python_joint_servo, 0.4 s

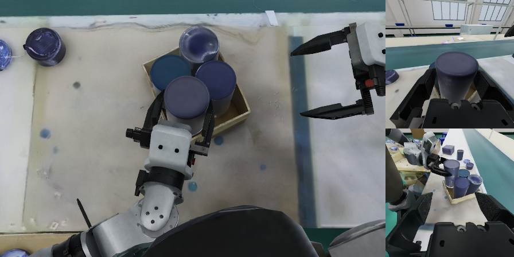R joints 4 -72 -19 -4 51 11 81, 217 -195 194, 23 88 -40, 96 -27 -3, 81. L joints -35 38 -63 -39 -46 18 50, 262 -43 149, 82 -54 -17, -55 -83 0, 64. Camera 98 9 717, 21 -8 -97, -35 -94 0
right.servo_j([0.071, -1.257, -0.334, -0.062, 0.889, 0.191, 1.416])
right.gripper.move(0.081)
left.servo_j([-0.618, 0.666, -1.106, -0.675, -0.802, 0.317, 0.881])
left.gripper.move(0.064)

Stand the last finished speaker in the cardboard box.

right.gripper.move(0.082)
left.servo_j([-0.565, 0.659, -1.152, -0.570, -0.710, 0.224, 0.811])
left.gripper.move(0.048)
